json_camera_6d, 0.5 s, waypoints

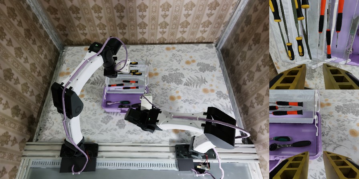R 59 89 902, 4 -35 93, 100 -3 -5, 23. L -114 -96 934, 9 26 96, -1 97 -26, 25. Camera 954, -5 -49 -87
{"right": {"position": [0.059, 0.089, 0.902], "rotation": [-0.048, -0.934, -0.353, 0.998, -0.032, -0.050], "gripper": 0.023}, "left": {"position": [-0.114, -0.096, 0.934], "rotation": [0.996, -0.015, -0.085, -0.007, 0.966, -0.260], "gripper": 0.025}}

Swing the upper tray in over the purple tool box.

{"right": {"position": [0.068, 0.082, 0.903], "rotation": [-0.023, -0.911, -0.412, 0.997, 0.007, -0.071], "gripper": 0.022}, "left": {"position": [-0.115, -0.085, 0.939], "rotation": [0.998, 0.019, -0.057, -0.036, 0.953, -0.300], "gripper": 0.026}}
